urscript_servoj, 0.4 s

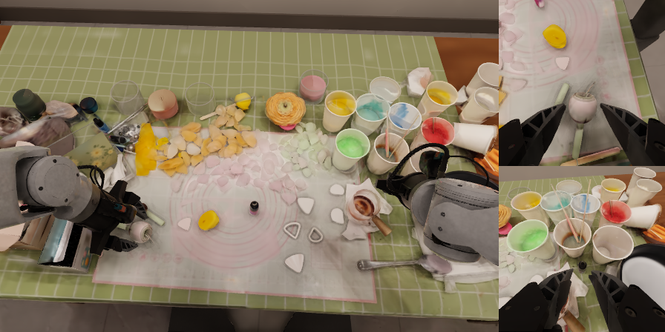R joints -130 28 99 -130 134 -7 -45, 403 -299 97, 58 -12 -81, -20 -98 1, 32. L joints 134 37 -92 -110 -43 -5 -35, 301 265 33, -6 -34 -94, -99 16 0, 56. Camera 119 14 748, 44 1 -90, 3 -100 0
servoj([-2.2725, 0.4901, 1.7314, -2.2629, 2.3308, -0.1172, -0.7807]) # right
rq_move(153) # right
servoj([2.3412, 0.6512, -1.5970, -1.9160, -0.7450, -0.0799, -0.6048]) # left
rq_move(73) # left

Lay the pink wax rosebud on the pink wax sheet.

rq_move(149) # right
servoj([2.3724, 0.6545, -1.6121, -1.9079, -0.7431, -0.0785, -0.5915]) # left
rq_move(94) # left
